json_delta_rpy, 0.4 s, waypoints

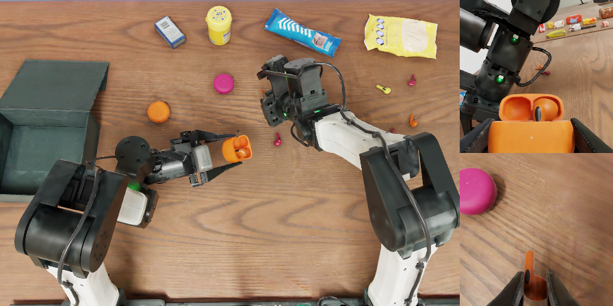R 466 -66 44, 59 34 -73, 48 -88 -1, 15. L 299 20 146, 23 -97 -1, -94 -22 -25, 49. Camera 31 31 906, 33 -1 -94, -1 -100 1

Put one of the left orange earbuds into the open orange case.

{"right": {"position": {"x": -38.2, "y": 9.8, "z": 120.2}, "rotation": {"roll": -7.0, "pitch": 1.7, "yaw": 27.8}, "grip": 0.12}, "left": {"position": {"x": 0.0, "y": 0.0, "z": -0.1}, "rotation": {"roll": 0.0, "pitch": 0.1, "yaw": -0.1}, "grip": 0.42}}
